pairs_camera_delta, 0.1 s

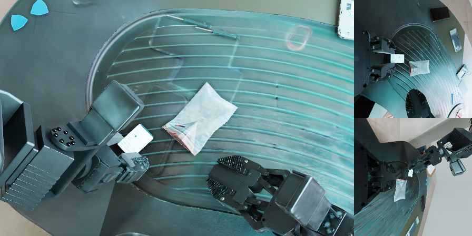R 65 87 798, -70 -31 64, 54 -82 20, 0. L -81 47 829, 33 -5 94, 68 70 -20, 32. Camera 838, -2 -26 -97

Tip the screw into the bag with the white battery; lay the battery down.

R: position x=+0 y=+0 z=+0 | L: position x=+25 y=+22 z=-5 rotation rx=+0.1 ry=+1.4 rz=+5.4 grip=-11
